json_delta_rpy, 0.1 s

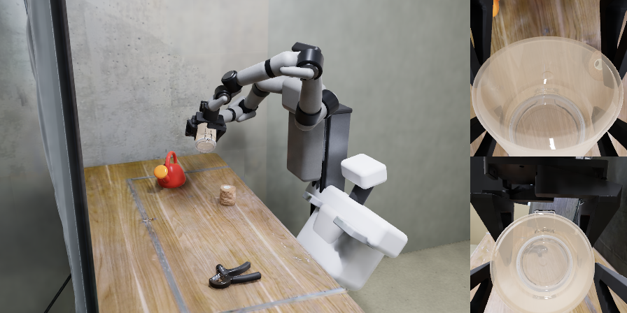R 420 -6 295, 18 98 7, 96 -19 19, 86. L 428 36 289, 11 -27 -95, -97 19 -17, 79. Camera 942 1686 845, -34 -88 -34, -93 36 0

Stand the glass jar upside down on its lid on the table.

{"right": {"position": {"x": 1.6, "y": -0.5, "z": 0.6}, "rotation": {"roll": 0.1, "pitch": 0.0, "yaw": -0.4}, "grip": 1.00}, "left": {"position": {"x": 0.6, "y": -0.7, "z": 0.9}, "grip": 0.43}}
